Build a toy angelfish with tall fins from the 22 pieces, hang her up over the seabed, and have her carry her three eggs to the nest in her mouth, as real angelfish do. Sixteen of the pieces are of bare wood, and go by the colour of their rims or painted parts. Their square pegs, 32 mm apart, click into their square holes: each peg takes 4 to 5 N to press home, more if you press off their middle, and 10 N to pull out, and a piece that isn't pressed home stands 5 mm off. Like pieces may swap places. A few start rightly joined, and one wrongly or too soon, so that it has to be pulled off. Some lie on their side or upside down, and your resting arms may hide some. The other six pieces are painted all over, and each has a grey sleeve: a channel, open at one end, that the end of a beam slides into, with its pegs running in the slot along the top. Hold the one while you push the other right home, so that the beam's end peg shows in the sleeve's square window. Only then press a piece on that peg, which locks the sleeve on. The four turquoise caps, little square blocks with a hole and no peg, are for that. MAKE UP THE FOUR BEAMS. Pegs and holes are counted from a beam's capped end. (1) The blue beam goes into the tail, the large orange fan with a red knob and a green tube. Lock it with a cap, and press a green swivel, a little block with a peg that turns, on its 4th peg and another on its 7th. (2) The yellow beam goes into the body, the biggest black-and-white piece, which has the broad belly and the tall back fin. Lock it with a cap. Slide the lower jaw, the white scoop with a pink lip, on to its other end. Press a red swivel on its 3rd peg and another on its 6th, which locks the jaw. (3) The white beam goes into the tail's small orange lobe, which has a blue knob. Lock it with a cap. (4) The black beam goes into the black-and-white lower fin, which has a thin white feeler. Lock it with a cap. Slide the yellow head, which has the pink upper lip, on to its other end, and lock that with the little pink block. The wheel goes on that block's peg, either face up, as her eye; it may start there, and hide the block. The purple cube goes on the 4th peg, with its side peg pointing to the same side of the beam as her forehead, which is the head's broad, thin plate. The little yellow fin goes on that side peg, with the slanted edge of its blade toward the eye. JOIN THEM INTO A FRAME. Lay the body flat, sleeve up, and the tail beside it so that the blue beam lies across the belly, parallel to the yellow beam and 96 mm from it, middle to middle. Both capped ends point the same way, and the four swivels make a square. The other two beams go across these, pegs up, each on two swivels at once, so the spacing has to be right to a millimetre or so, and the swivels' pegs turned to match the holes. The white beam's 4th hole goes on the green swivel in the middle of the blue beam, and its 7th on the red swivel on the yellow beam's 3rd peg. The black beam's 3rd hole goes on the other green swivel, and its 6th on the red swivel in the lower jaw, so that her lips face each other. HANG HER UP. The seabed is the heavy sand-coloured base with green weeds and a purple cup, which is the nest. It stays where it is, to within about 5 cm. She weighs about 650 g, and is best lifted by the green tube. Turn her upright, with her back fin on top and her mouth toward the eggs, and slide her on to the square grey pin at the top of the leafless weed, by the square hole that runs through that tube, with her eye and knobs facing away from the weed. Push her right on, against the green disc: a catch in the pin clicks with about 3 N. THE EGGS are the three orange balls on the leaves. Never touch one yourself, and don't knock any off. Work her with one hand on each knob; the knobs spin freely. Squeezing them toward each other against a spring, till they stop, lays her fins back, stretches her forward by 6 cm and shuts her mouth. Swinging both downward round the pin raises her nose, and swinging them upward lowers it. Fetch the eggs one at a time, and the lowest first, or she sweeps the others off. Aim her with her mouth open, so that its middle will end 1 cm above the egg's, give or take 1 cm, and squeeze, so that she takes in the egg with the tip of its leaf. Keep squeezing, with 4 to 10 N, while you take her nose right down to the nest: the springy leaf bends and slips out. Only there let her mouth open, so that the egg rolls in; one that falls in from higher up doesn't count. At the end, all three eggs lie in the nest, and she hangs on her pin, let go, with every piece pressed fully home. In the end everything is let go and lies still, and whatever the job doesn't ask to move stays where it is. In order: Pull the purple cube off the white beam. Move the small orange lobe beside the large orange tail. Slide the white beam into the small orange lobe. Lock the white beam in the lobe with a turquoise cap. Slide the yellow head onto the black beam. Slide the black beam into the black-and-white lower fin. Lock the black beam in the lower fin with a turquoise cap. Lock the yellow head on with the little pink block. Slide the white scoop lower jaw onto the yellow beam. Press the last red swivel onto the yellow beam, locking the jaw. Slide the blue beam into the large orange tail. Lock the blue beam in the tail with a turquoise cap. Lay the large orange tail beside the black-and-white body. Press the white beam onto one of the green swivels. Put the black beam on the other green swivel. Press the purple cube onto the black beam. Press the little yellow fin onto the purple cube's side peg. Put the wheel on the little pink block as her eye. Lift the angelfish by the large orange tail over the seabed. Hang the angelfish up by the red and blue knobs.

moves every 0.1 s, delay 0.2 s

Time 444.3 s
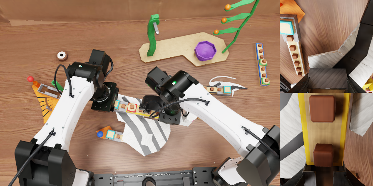C570 R521688297499600492519508598038 L470687309522597494518502598038

hold
R497500500
R495500501
R493501502
R492501502
